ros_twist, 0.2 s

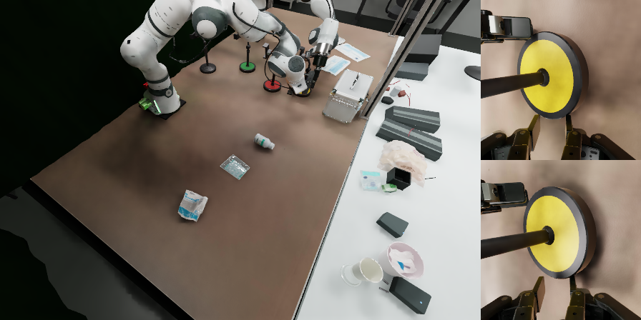R 545 -12 32, -13 63 -77, 9 -76 -64, 33. L 644 59 37, 13 -58 -80, -13 79 -60, 33. Camera 816 -1084 765, -29 49 -82, 85 52 1

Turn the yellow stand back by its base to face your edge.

right_twist: {linear: {x: -0.031, y: -0.040, z: -0.015}, angular: {x: 0.00, y: 0.00, z: 0.00}}
right_gripper: {position: 0.032}
left_twist: {linear: {x: 0.037, y: 0.052, z: 0.032}, angular: {x: 0.00, y: 0.00, z: 0.00}}
left_gripper: {position: 0.032}
